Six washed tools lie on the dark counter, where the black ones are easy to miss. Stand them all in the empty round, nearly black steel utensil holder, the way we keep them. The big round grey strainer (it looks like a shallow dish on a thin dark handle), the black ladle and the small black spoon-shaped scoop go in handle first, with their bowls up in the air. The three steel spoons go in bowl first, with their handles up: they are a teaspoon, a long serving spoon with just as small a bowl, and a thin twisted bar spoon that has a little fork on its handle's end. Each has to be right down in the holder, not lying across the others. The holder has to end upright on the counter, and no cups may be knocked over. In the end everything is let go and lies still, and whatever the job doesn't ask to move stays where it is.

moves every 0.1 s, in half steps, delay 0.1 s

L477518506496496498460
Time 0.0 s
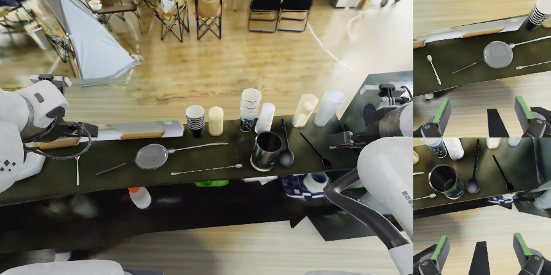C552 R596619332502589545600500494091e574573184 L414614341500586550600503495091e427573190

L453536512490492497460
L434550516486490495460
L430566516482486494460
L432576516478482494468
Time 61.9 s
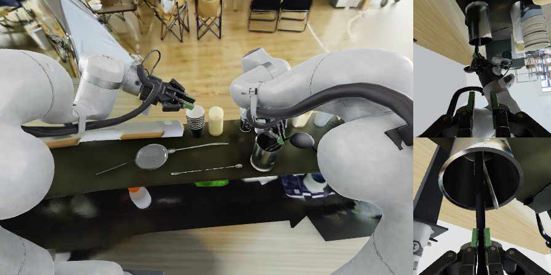C552 R572664369540583462569500572013e569559288 L490627384588546493512493599026e426550276

R499518506
R499518506
R499518506
R500516504
R500510502
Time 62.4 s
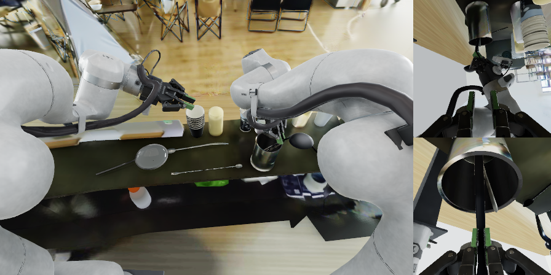C552 R572666370540584464569499572013e569559288 L490627384588546493512493599026e426550276

R500506500
hold
hold
hold
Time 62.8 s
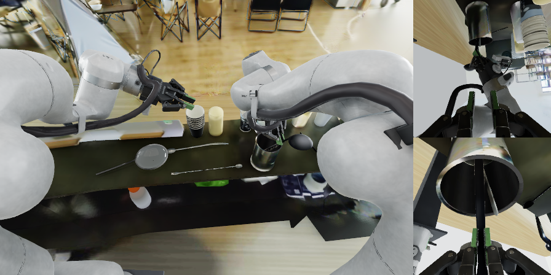C552 R572667369539584464569499572013e569559288 L490627384588546493512493599026e426550276

hold
R500496500500500500516 L472510498510504505510
R500496502500500500516 L442522493517510510510
R500496502500500500516 L436524493519510510508
R502494502500500500506 L435524490527516512500
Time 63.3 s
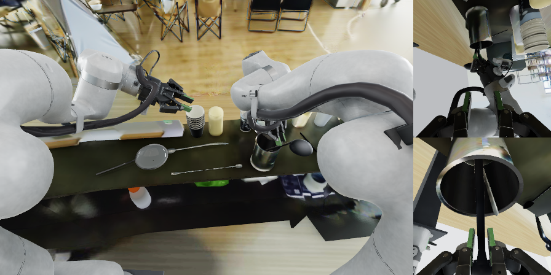C552 R572667370539584464569499572029e569559288 L486629384586550493515489598036e426550276

R502490502 L441524487533522515500
R505466512505506508500 L447524483539528517500
R508442521510510519500 L449524486540530520500
R518430524515516531500 L449526488542534520500
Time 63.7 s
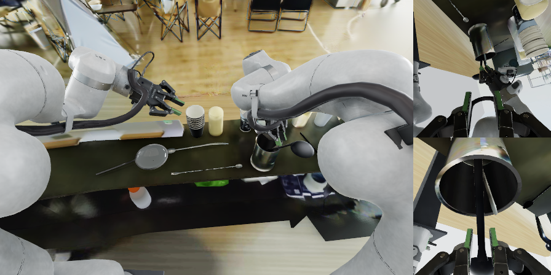C552 R572665371538585465570498571028e570558287 L478633383581559492527475593036e425550276

R524428520516520544500 L447528487542534522500
R535432513516522550500 L445532487540536522500
R543438510516522552500 L443532485538538521500
R550444506514522551500 L443534485537538519500
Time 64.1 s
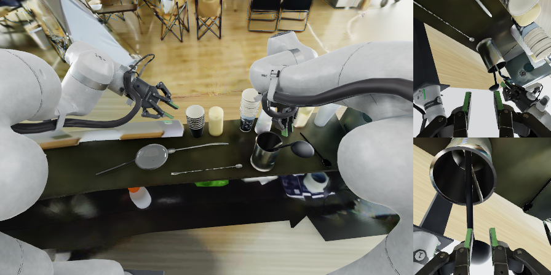C552 R578655375517594469578507563028e575555282 L471637383572569492546461580036e425550274

R552450504514520551500 L443536485537540519500
R556452503514520551500 L441538485535540519500
R558452503514520551500 L441540485534542521500
R562450505512520551500 L441540483532544521500
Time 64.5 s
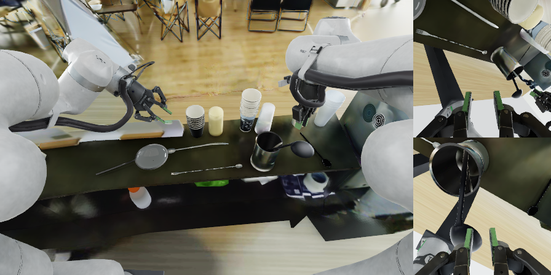C552 R589648376491596475582521553028e581553278 L463643382562578492565455561036e425549274

R566448506510518551500 L443540483530544521500
R542458504507510539500 L457528484521532514500
R542456506505510541500 L457530484519532514500
R541456510504510543500 L453534484519536516500
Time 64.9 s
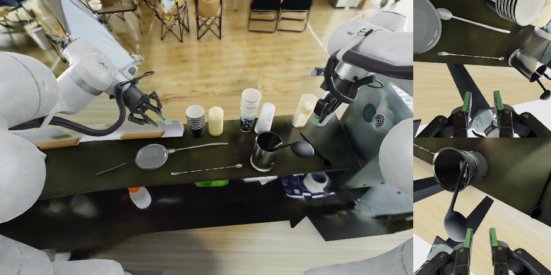C552 R600643376471594482582534545028e586553276 L457648381553585492579455542036e425549273

R529464511503508536500 L461528485515530511500
R547462514503508540500 L459530484515532513500
R555460515502510544500 L453534486517536515500
R541466516503506538500 L461530487513530511500
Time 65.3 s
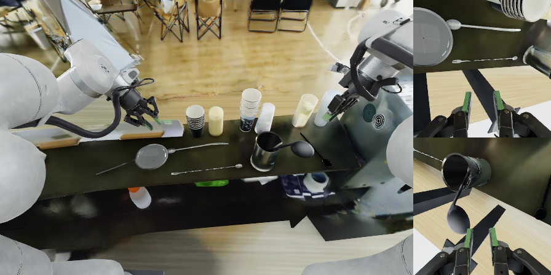C552 R608639375454588486579547539028e591554278 L451652380544589491588459525036e425549273

R553464519503508540500 L459534486513534513500
R557462519502508544500 L453538486515538515500
R565456520502510550500 L445544485517546517500
R575456520503510554500 L445548485516548519500
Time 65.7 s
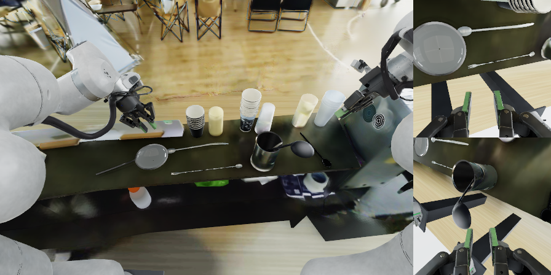C552 R617634375438578491572561532028e598559283 L445656380535593492594465505036e425549273

R577458521503510554500 L443552483514550519500
R575460520501510554500 L445552483512552521500
R579460521502506548500 L449552486508550519500
R583460521500504542500 L453550488506548519500
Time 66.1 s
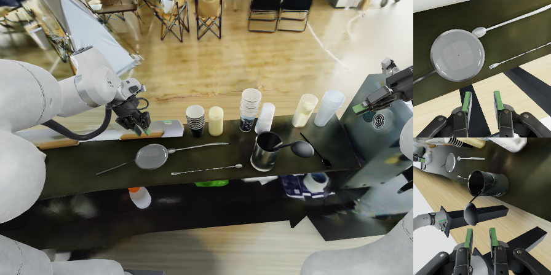C552 R630630375420559499557578526028e610567289 L437663378522597492595477479036e425549274

R570462522501500532500 L463542489503538514500
R542470522502496520500 L463544489503540514500
R516478519501492512500 L461548489503546516500
R496480518501492506500 L457552488502550518500
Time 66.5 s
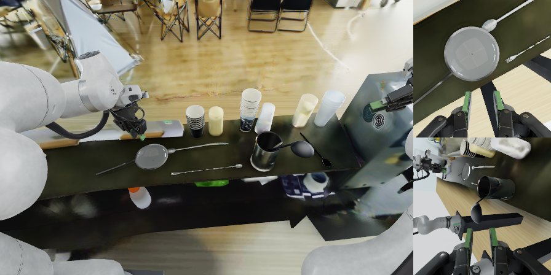C552 R640628376413550502548584524028e620577292 L431668377512599492590486460036e425550275

R487478515502492504500 L455556488500552520500
R487478513502492504500 L457556488498554520500
R487478509501494506500 L457556488496554520500
R487482507501494506500 L459554488494554520500
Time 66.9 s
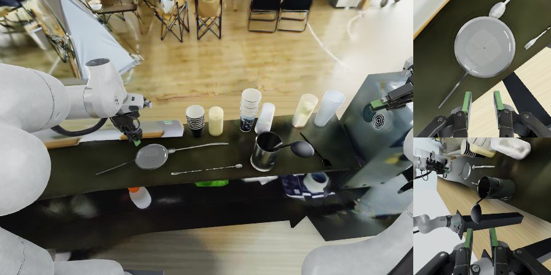C552 R640627377413550500549584524028e621579293 L424674377499600492578496437036e425550277

R487484507501494506500 L459552488492554521500
R487484507503494506500 L461552489490554521500
R487482507503494506500 L463552489488552521500
R487482507503494506500 L463552489488552521500
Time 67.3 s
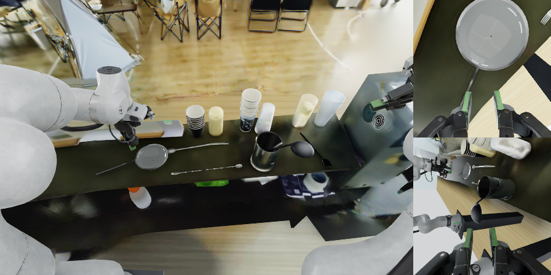C552 R640627377413550500549584524028e622579293 L418680376485599492559502419036e425552280

R487482507503494506500 L461552489486552521500
R487482507503494506500 L463552489487542515500
R487482507503494506500 L467548489487530511500
R491486507502496504500 L471542489489520507500
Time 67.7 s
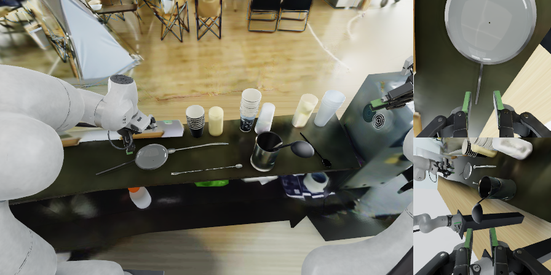C552 R639626378413549500547585525028e622579294 L414686375475597493539503408036e425553284

R496492506 L473536492492516505500
R498498504 L473532492494512505500
L475530490494510505500
L475528488494510505500
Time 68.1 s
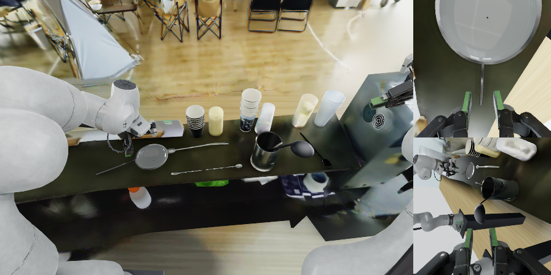C552 R639625378412548499546585526028e622580294 L412689376472596493534503406036e425554286

L475528488492510505500
L479524488492508503500
L481520490494506501500
L483516492494504501500
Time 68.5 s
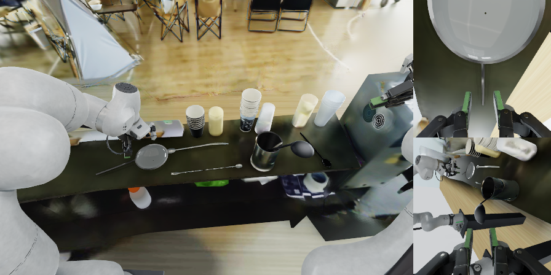C552 R639625378412548499546585526028e622581294 L411691375471595493530502405036e425555287

L485514493
L485512491
L485512491
L485510491
L485510491
L485510491
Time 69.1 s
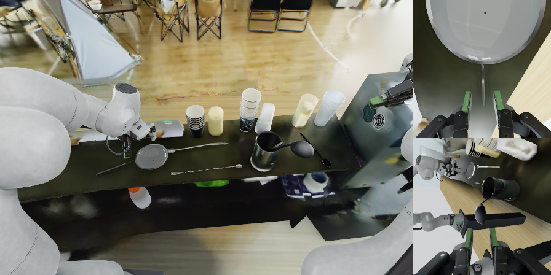C552 R638625378412548499546585526028e622581294 L411692375471595493530502405036e424555288

L485510491
L485510491
L489510493
L493508493
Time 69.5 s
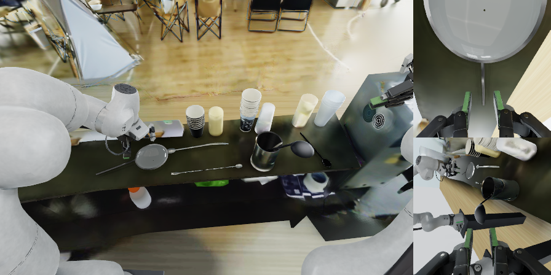C552 R639625378412548499546585526028e622581295 L409692375470595492529501404036e424555288

L498504496
hold
hold
hold
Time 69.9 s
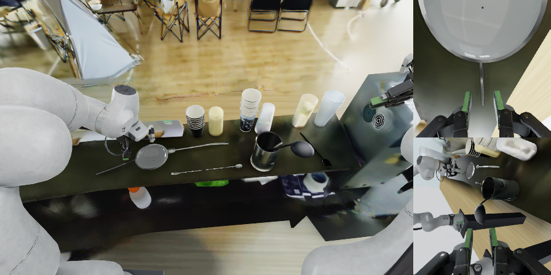C552 R639625378412548499546585526028e622581295 L409693374470595491529500404036e424556289

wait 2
L498524498
L496546498
L498560498
L500554500
L502550504
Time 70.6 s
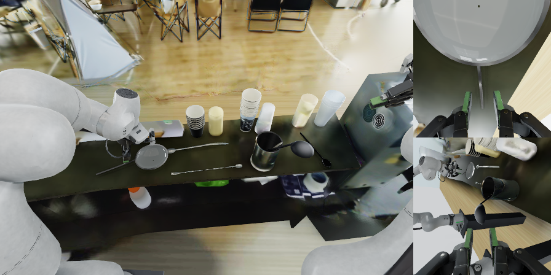C552 R639625378412548499546585526028e622581295 L408699373470595489527498404036e424557292

L503542506506496501500
L505536508506496501500
L505532508506494501500
L505526506506494501500
